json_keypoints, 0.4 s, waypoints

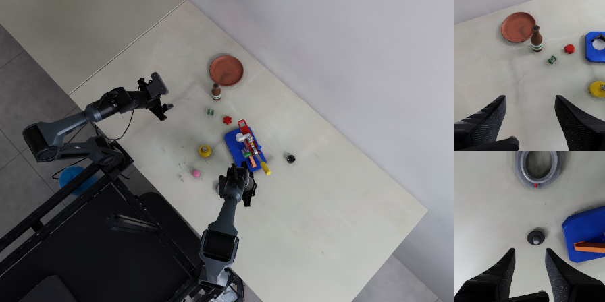R 309 -155 71, 17 -14 -97, 64 77 0, 40. L 288 272 215, 58 -1 -81, -21 -97 -13, 65. Camera 105 -255 1337, 18 20 -96, 73 -68 0
{"right": {"points": [288.6, -137.4, 188.3, 290.0, -177.6, 71.3, 328.3, -131.8, 71.3]}, "left": {"points": [217.7, 273.3, 312.9, 278.7, 230.5, 209.6, 296.4, 313.1, 221.0]}}

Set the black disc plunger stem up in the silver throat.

{"right": {"points": [295.1, -130.4, 181.4, 301.4, -172.6, 65.5, 337.4, -126.6, 65.5]}, "left": {"points": [193.8, 273.3, 324.0, 244.9, 223.4, 218.7, 262.6, 306.0, 222.1]}}
